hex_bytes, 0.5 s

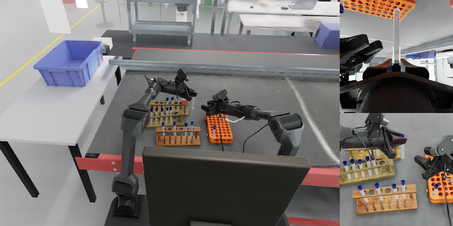R 196 731 977, -67 32 67, -71 -1 -71, 31. L 126 681 1014, 84 43 33, -37 1 93, 14. Camera 927, 0 63 78, 100 0 0

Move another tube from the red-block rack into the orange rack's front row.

8077FF8038008008009C07D67678678367F9828E2A
